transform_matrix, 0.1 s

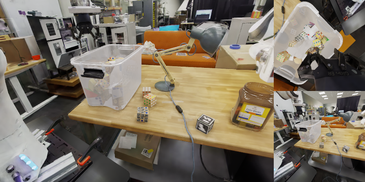R 471 185 343, -8 -6 -99, -84 54 4, 68. Camera -1 -468 486, 70 52 -49, 57 -82 -5
matrix: -0.538 -0.839 -0.084 0.471 -0.838 0.543 -0.058 0.185 0.095 0.039 -0.995 0.343; gripper: 0.068

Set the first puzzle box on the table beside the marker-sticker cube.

matrix: -0.388 -0.919 -0.065 0.514 -0.917 0.392 -0.068 0.201 0.088 0.033 -0.996 0.322
